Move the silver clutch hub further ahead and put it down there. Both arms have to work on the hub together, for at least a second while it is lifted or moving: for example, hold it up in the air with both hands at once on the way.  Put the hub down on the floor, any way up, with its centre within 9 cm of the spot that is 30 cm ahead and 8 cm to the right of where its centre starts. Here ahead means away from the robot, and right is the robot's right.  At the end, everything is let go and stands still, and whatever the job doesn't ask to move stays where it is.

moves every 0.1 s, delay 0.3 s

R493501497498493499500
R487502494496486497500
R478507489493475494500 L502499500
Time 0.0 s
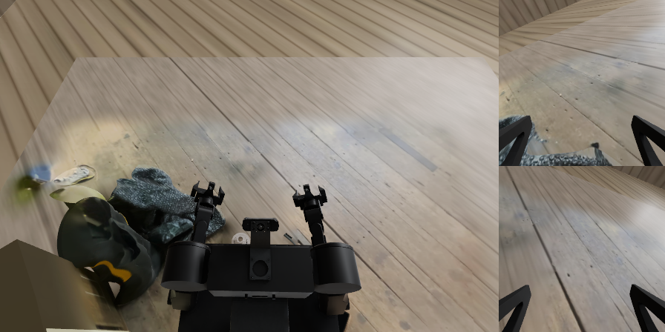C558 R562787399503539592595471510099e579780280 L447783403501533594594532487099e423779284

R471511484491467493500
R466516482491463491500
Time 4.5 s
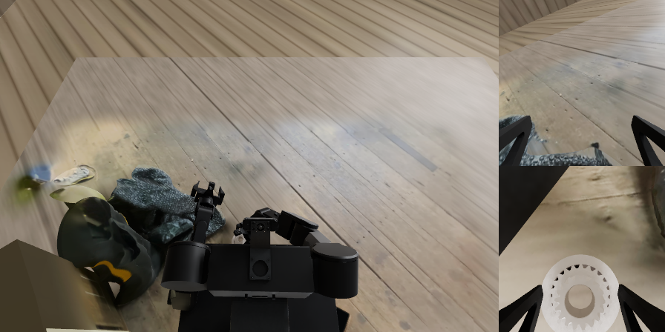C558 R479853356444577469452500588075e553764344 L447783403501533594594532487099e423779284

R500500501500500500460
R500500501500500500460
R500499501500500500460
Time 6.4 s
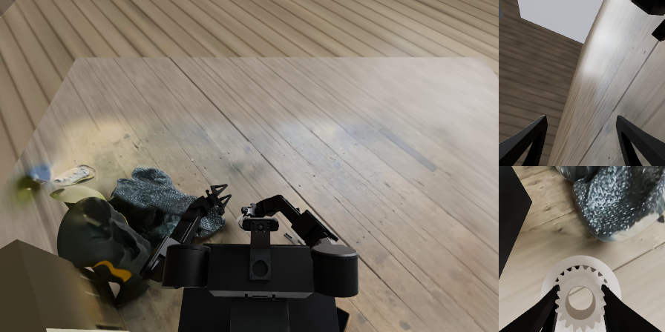C558 R487824377428569492489501599041e574768334 L472794399587504549510596475066e400765309

R516459535502516508490 L514523497511518515490
R515463533503515508490 L517520498507511509494
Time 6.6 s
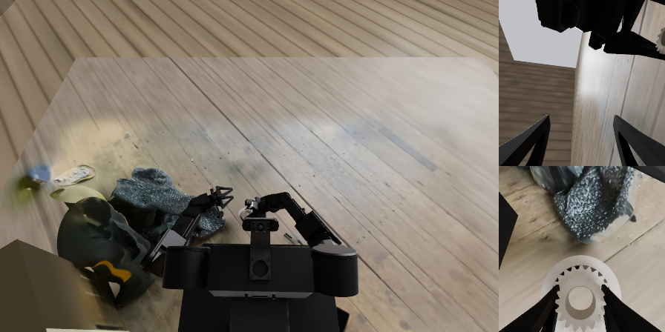C558 R490817384425566501502501600041e577769331 L475798397594512530490599490060e400763316

R511470524503511506490 L517515495503506504491
R508476517503507504490 L513510497499502501494
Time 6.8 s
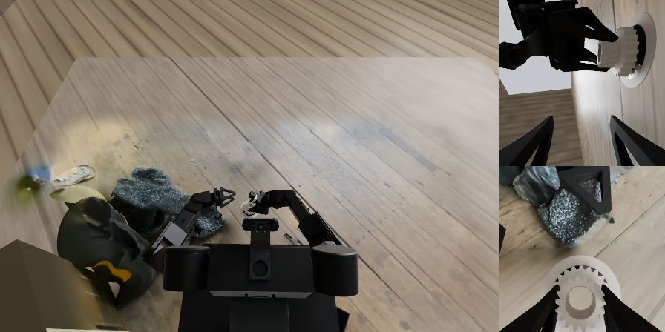C558 R493812388423563508512502599041e578769330 L476802396596520520480598500055e401761321

R504482510503503503490 L505504500
R502485506503501503490 L503502501
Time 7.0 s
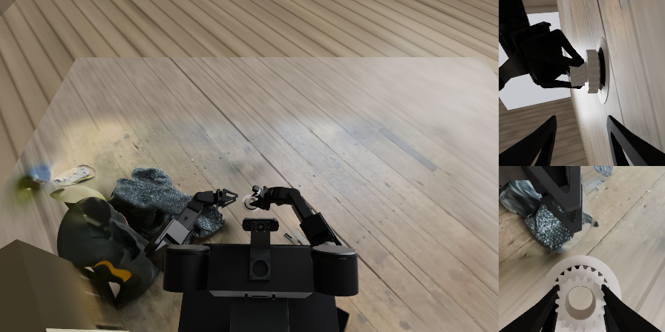C558 R496807395422560517523502597041e579770328 L480806395596524514475597506048e403762324

R502486504503501503490 L503501501
R502486505503501503490 L503501501
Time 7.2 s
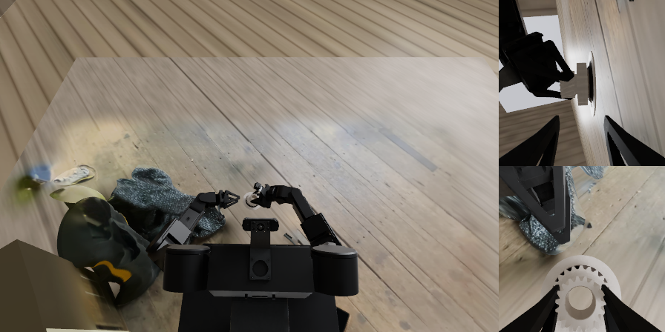C558 R496806396422560519525502597041e579770328 L481807394596524514475597506044e404762325

R502486505503500503490 L502500502
R502486505503500502490 L501499502
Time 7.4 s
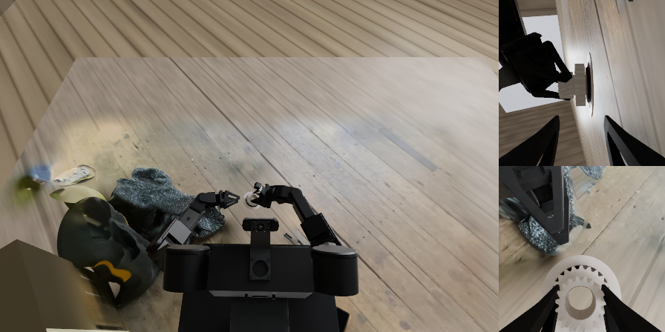C558 R496806396422560519525502597041e579770327 L481807394596525514474597505044e404762325

R502489505 L500499502
R501492504
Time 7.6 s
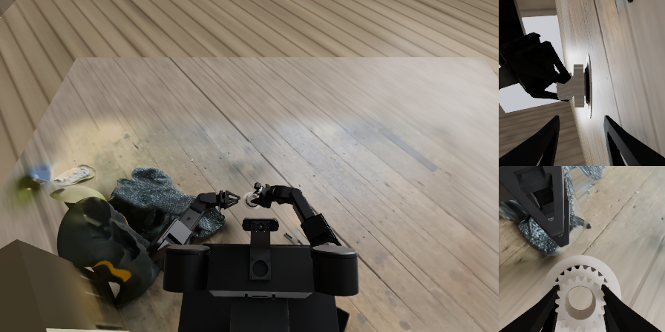C558 R496806396422559519525502597041e579770327 L481807394596525514474597505044e404762325

R500496502
R500497502
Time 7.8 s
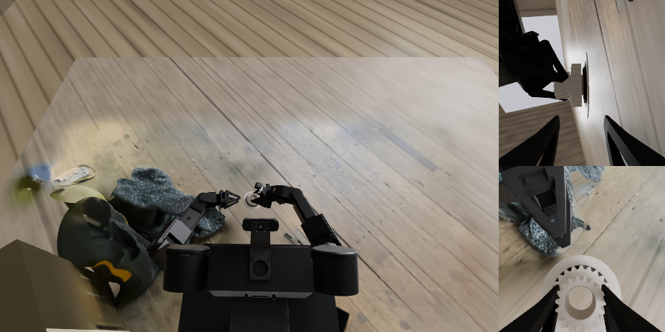C558 R497804396421558520526501597041e579770327 L481807395596525514474596505044e405762325

R500498502
R500498502
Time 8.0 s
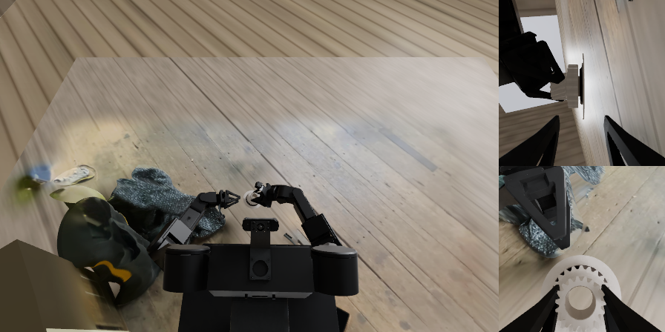C558 R497804396421558520526501597041e579770327 L481807395596525514474596505044e405762325

R500498502
R500498502
R500498502
R500498502
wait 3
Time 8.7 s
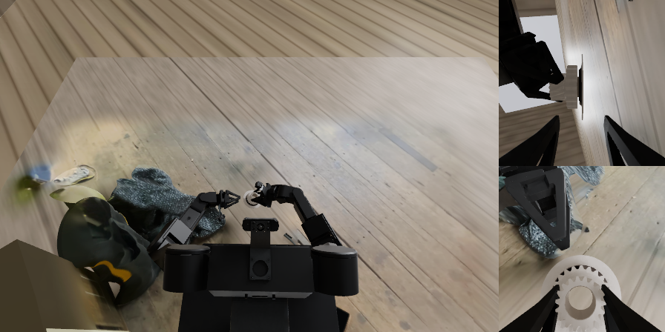C558 R497803396421558520526501597041e580770327 L481807395596525514474596505044e405762325

hold
L505501501
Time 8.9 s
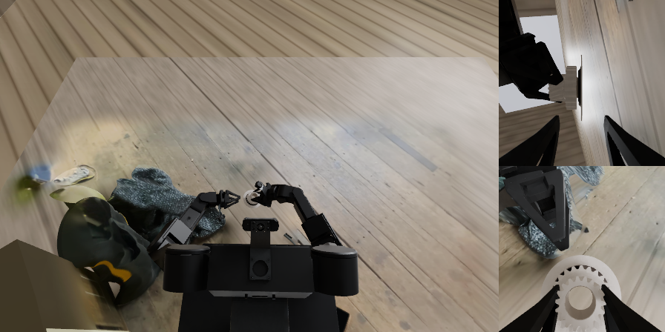C558 R497803397421558521526501597041e580770327 L481807395596525514474596505044e405762325

L509502501
L515503502500500499488
L517504503500500499488
L515505503500500500483
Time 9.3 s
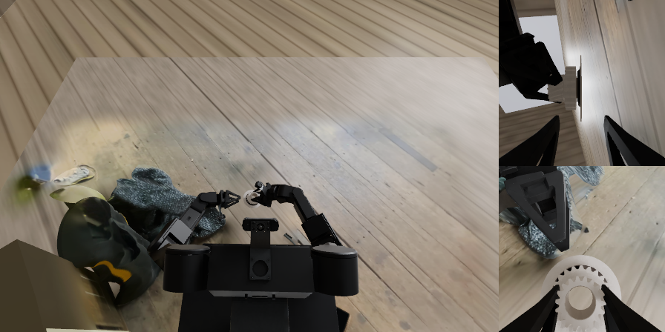C558 R497803397421558521526501597041e580770327 L483808395596525514474596506044e406762326

L513504503500500500491
R501500501 L506502503500500500473
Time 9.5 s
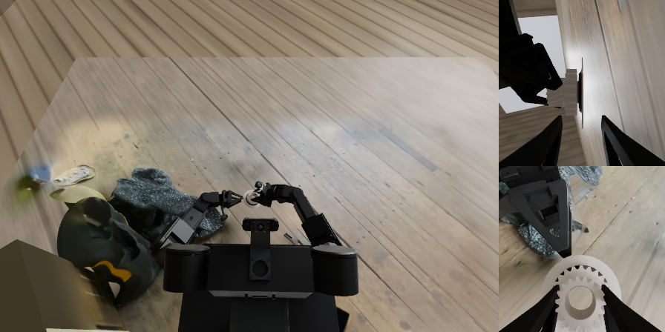C558 R497803397421558521526501597041e580770327 L485808395596524514475597506035e407763326

R501500503 L502502504500500500478
R502500507 L501502506500500500491
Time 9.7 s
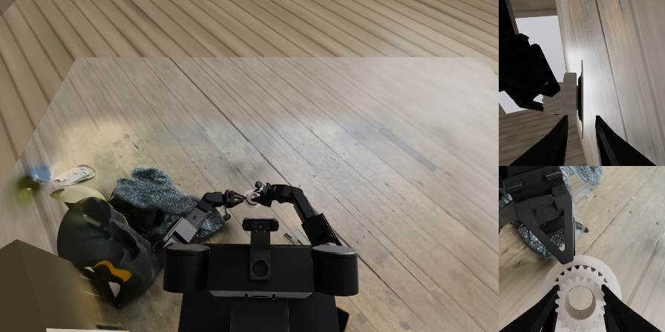C558 R497803397421558521526501597041e580770327 L489809396596524513475597506021e410764328

R503502509500501500490 L502502509
R505503512 L503504511499501501500
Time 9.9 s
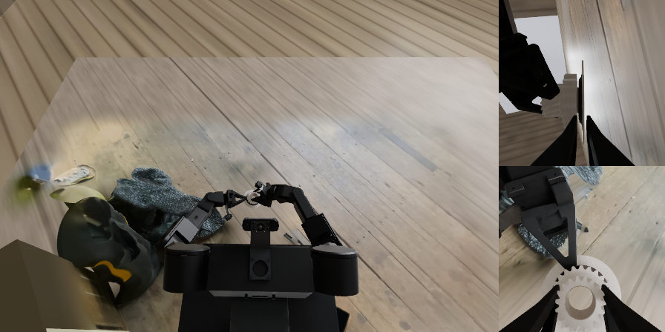C558 R497803397421558521526500597041e580770327 L490809397596524513475597506003e411764329

R506504513499502500490 L504504513
R507504516 L505504515499501501497
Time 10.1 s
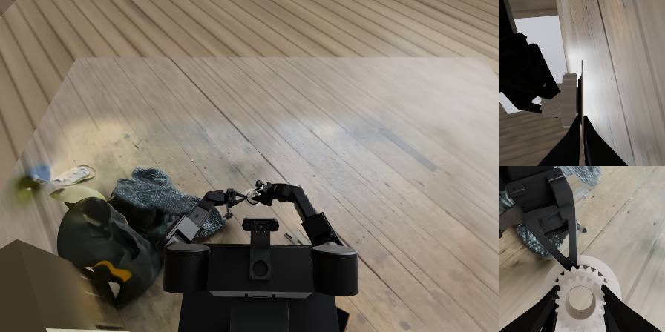C558 R497803398421558521526500597041e580770328 L490809398596524513475597507003e412764330

R506505516499502500490 L506505515499501500497
R507506516 L506506516498501500497
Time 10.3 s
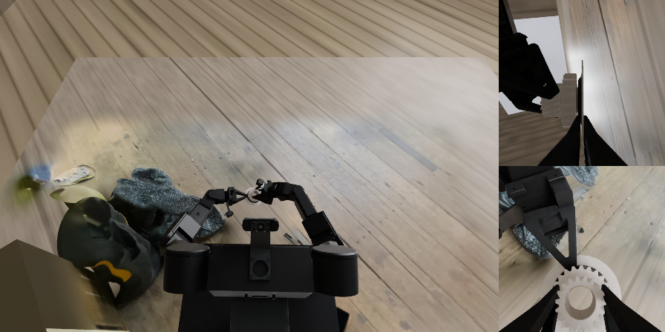C558 R499803401421557522527500596041e580768330 L491809401596524512475597507003e414763333

R508506516499502499490 L505506516498501500497
R508505516499502499490 L505506516499501501497
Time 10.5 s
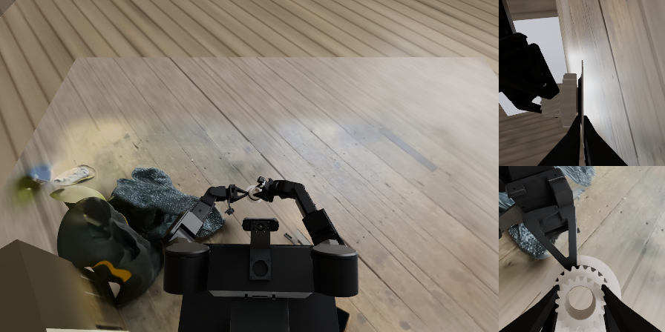C558 R500803404421557523528500596041e580767332 L493809404596524512475597508003e416763336

R507505516 L505505516498501501497
R507506515498502499490 L504506515498501500497
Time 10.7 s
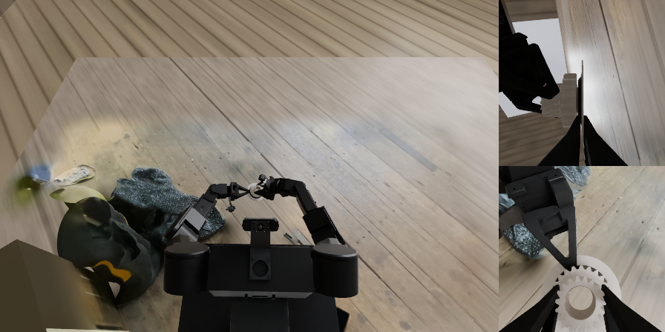C558 R502803408422557524530500596041e580766334 L494809408597524510475597508003e421762340

R506506514 L503506514
R505507510 L501507510
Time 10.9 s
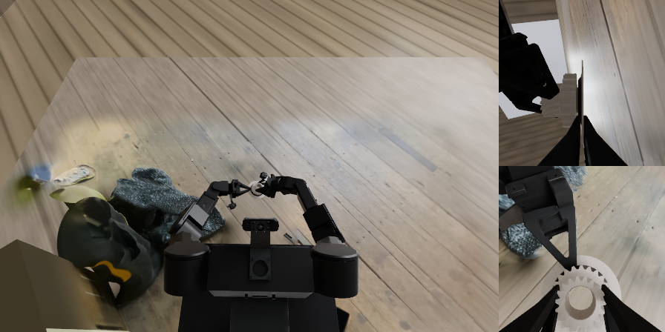C558 R503803410422557525530499595041e580765336 L496809410597524509475597509003e424761343

R503507508499501499490 L499506506498500501497
R501506503 L497506502
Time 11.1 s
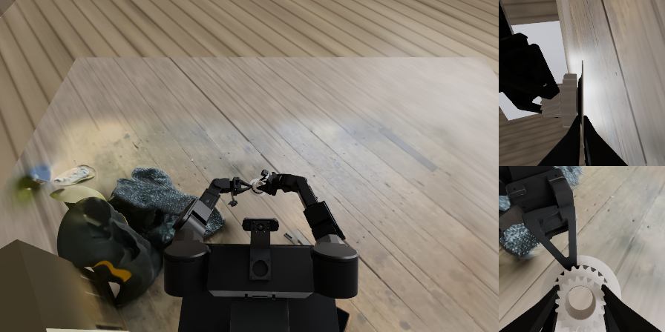C558 R505803414422557526532500595041e580763339 L498809414597523507476597509003e429759348

R500505500 L496505500
R499505499 L496505499
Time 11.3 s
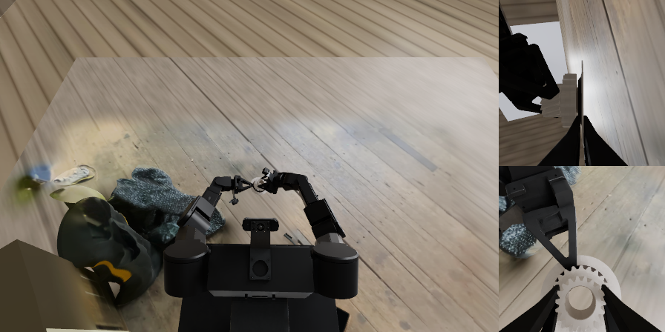C558 R505803416422557526532500595041e580762340 L498809416597524507476597509003e432757351

R499505499 L496504499
R499505499 L495504499
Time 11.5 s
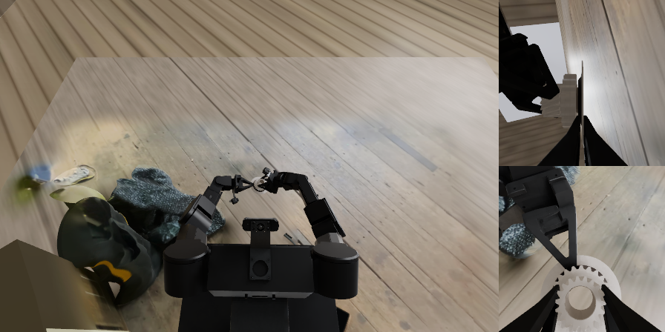C558 R506804416423557527532500595041e580762340 L499810416597524506476597509003e433757352

R499504499 L495503499
R499504499 L495503498
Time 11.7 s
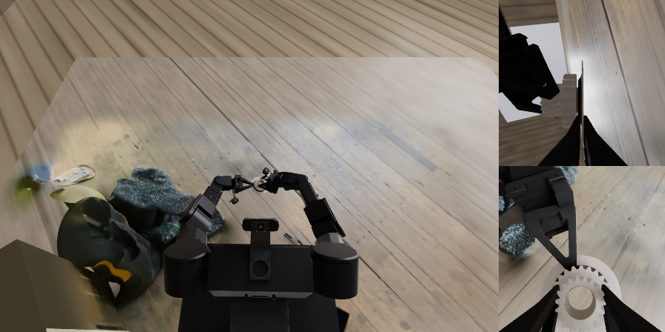C558 R506804416423557527532500595041e580762340 L499810416597524506476597509003e433757352

R499504499 L497503498
R499503499 L497501499
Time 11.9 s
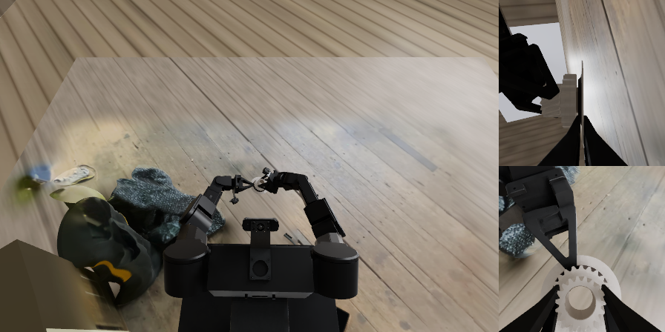C558 R506804416423557527532500595041e580762340 L499810416597524506476597509003e433757352

R499503499 L498500500
R499502499
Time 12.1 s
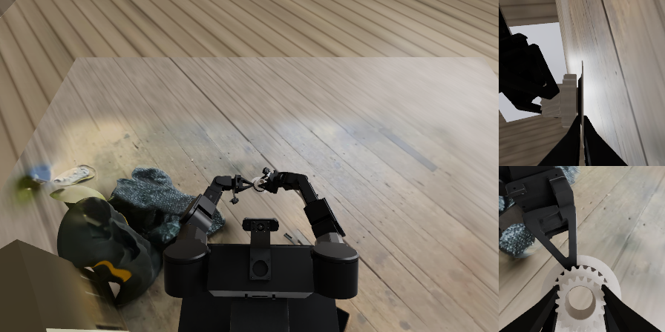C558 R506804416423558526532500595041e580762340 L499810416597524506476597508003e433757352

R499502499 L498501500
R500502499 L498501500
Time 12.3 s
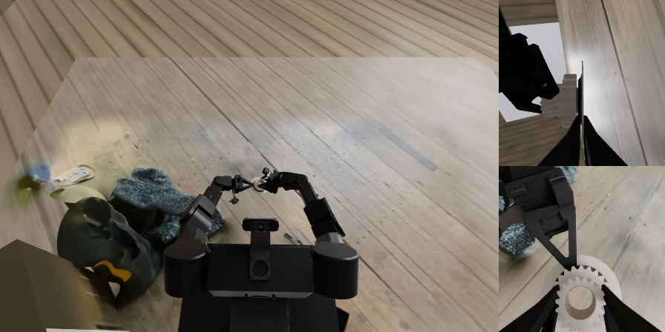C558 R506804416423558526532500595041e580762340 L499810416597524506475597508003e433757352

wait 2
L498499500500500500527
L498499500500500500527
L490498499501500500530
R499497499 L486497497500500500513
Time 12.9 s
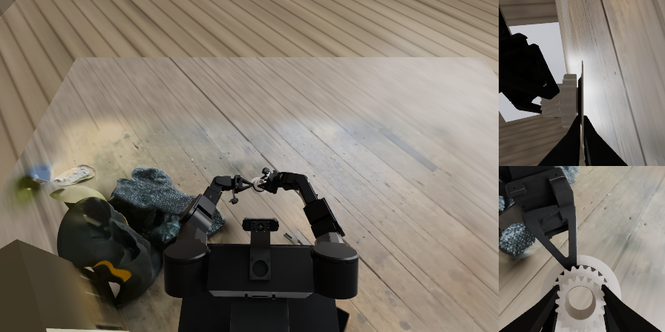C558 R505804416423558526532500595041e580762340 L498810416597524507476597508008e433757352

R498502500 L479496496500500500508
R498507501 L476496494
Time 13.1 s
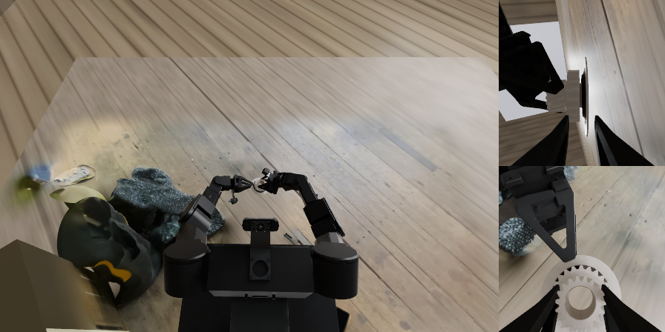C558 R506806416424559526533500595041e580762340 L497810416597524507475597508029e432756352

R500522501498504499490 L476496494
R499530503497508498490 L477493496
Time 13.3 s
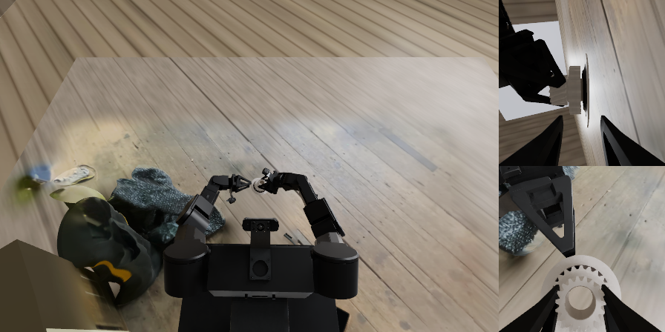C558 R505805416423557526532500595041e580762340 L492809416597524507475597508038e428756350

R496536501496512497490 L481495496
R494542496494515496490 L485496497
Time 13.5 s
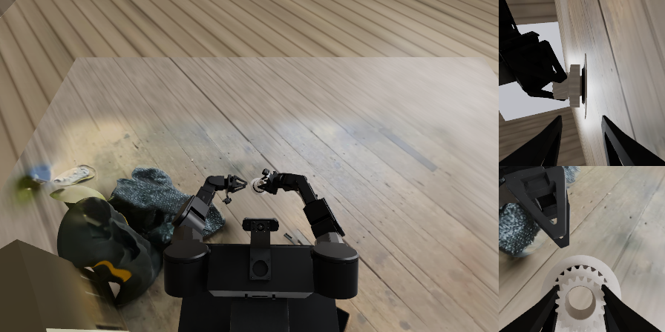C558 R506809417424559528535500594041e579762341 L487808415597525507475596508039e424756349

R494545494493517496490 L494498497
R495546494493518496490 L500500497
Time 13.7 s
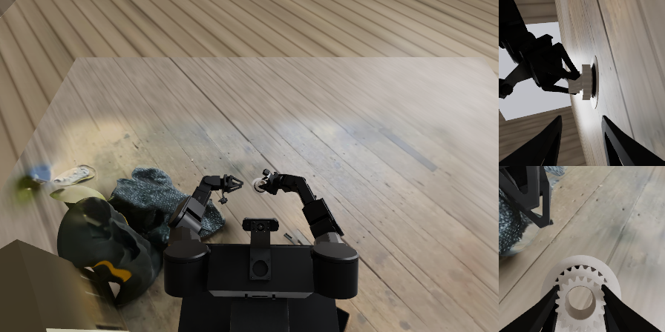C558 R507813420429561535543499590041e577763340 L483807415597525507475596508039e421756348

R496544495494519496490 L502501497
R496540497494519496490 L502501498
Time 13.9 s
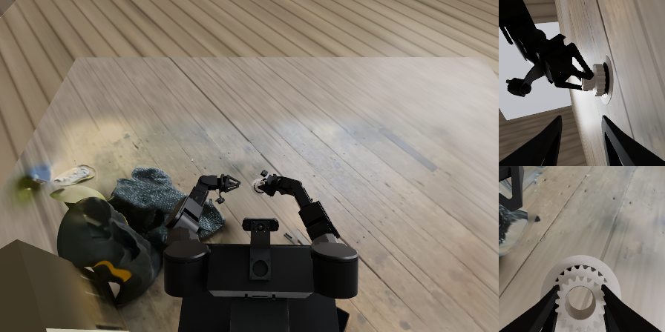C558 R506821420435564541554501584041e573766338 L481806415597525507475596508039e420756347

R495538497494517497490 L502501498
R495539495494516496490 L502501498
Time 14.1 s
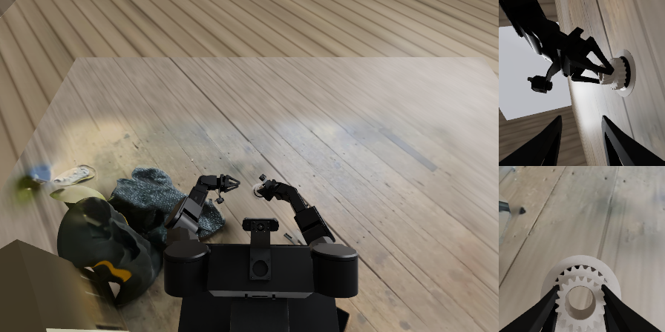C558 R506831420444568548566501575041e568769335 L481806415597525507475596508039e419756347

R496538493494515496490 L502501498
R496534494495513497490 L502501499e499497503
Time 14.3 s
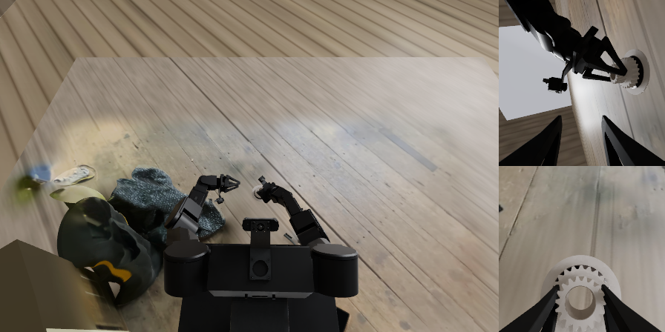C558 R506837421453570553575501566041e563770334 L481806415597525507475596508039e419756347

R497527496496510497490 Le499496504
R498519501497508497490 L500502499
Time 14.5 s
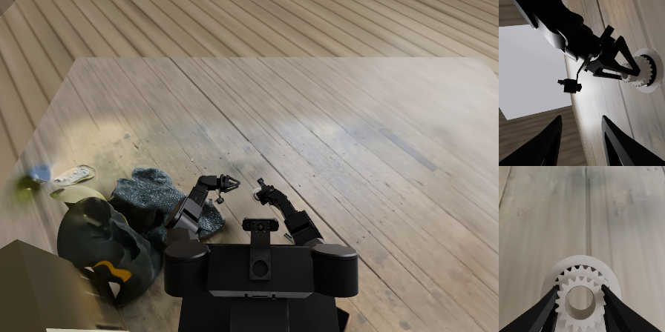C558 R506844420461573556582501557041e558771335 L481807415597524507475597508039e419756347

R498509505499504498490 L498499502
R498505504499501499490 L497498502
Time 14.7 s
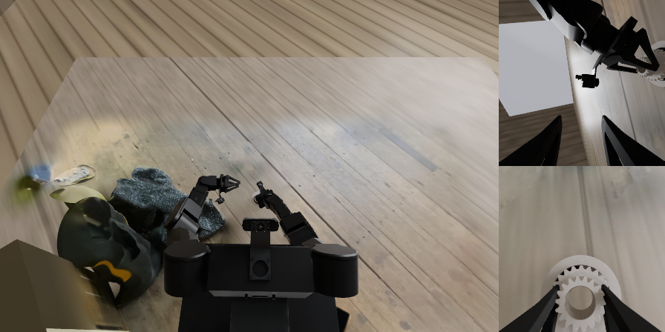C558 R506849419466575556586501551041e555770335 L481806415597523508477597507039e419756347

R500505500 L498498502
R501504498 L499498502
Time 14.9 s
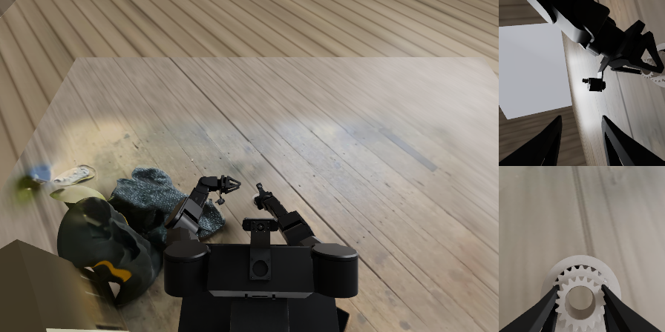C558 R506852419470576557588500547041e551769338 L482807414597524507476597507039e420756347

R501504496 L501498502
R501503497 L501497502
